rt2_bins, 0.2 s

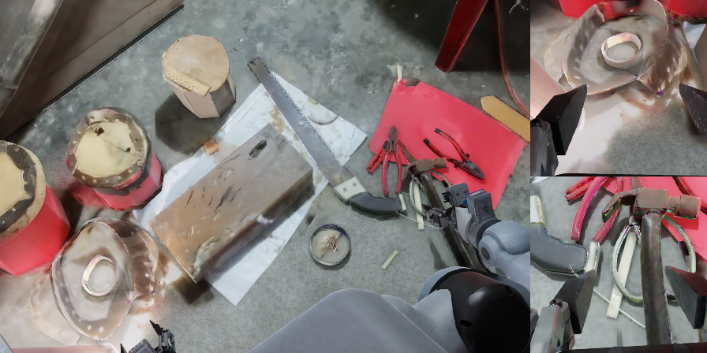R 177 -534 104, 55 -15 -82, -27 -96 -1, 61. L 309 211 195, 79 7 -61, 9 -100 0, 74. Camera 88 35 1452, 27 -19 -95, -57 -82 0

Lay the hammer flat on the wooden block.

0 121 124 126 128 129 127 101 128 128 127 128 128 128 67
